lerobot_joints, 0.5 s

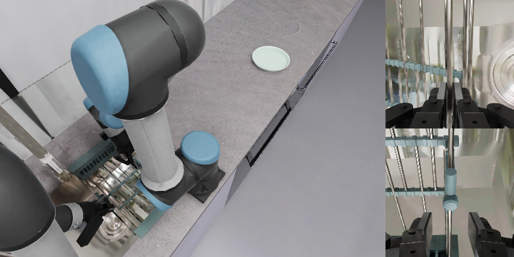R joints -189 -85 142 -116 -93 -5, 220 -213 10, -53 3 -85, -6 -100 0, 31. L joints -254 -56 159 -223 -100 106, 184 -21 -11, -4 -53 -85, 4 85 -53, 5. Camera -211 6 856, 35 -45 -82, -79 -61 0
{"right_j1.pos": -189.0, "right_j2.pos": -85.0, "right_j3.pos": 142.4, "right_j4.pos": -115.7, "right_j5.pos": -92.8, "right_j6.pos": -4.8, "right_grip.pos": 37, "left_j1.pos": -254.3, "left_j2.pos": -55.8, "left_j3.pos": 158.7, "left_j4.pos": -223.2, "left_j5.pos": -100.2, "left_j6.pos": 106.0, "left_grip.pos": 6}

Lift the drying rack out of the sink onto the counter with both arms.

{"right_j1.pos": -189.3, "right_j2.pos": -81.5, "right_j3.pos": 145.8, "right_j4.pos": -122.3, "right_j5.pos": -93.0, "right_j6.pos": -5.1, "right_grip.pos": 35, "left_j1.pos": -254.3, "left_j2.pos": -55.8, "left_j3.pos": 158.7, "left_j4.pos": -223.2, "left_j5.pos": -100.2, "left_j6.pos": 106.0, "left_grip.pos": 0}
